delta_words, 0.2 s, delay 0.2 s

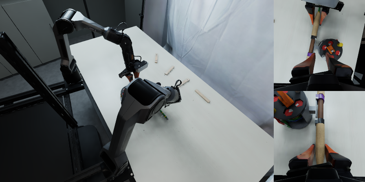R 104 656 419, -25 88 40, 85 1 53, 26. L -10 577 520, 19 94 -28, -72 -6 -69, 29. Camera 688, 1 79 61, 100 -1 0

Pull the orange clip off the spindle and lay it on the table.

R left 1 tipaway 0 close 26 L left 4 up 10 near 31 tipaway 1 ccw 20 tipright 5 close 5
